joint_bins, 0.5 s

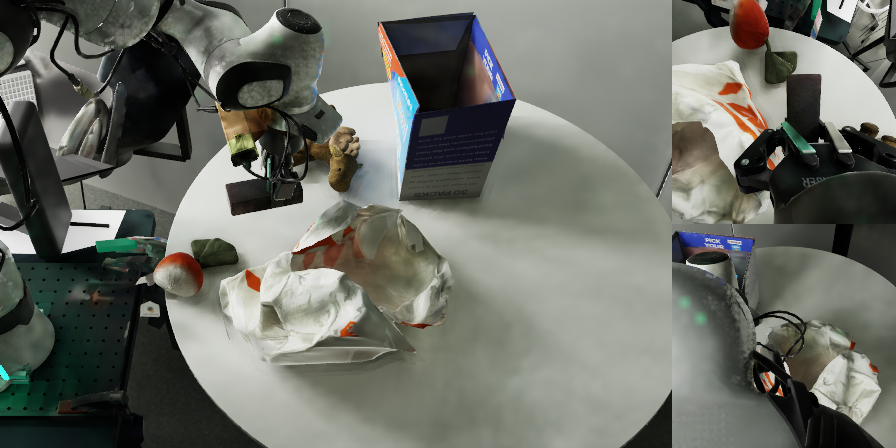R joints 13 5 16 -131 0 128 11, 422 230 95, -14 -5 -99, -30 95 0, 47. Camera 548 -777 1179, -1 65 -76, 100 3 1

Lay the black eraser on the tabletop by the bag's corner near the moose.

135 142 130 123 123 147 143 18
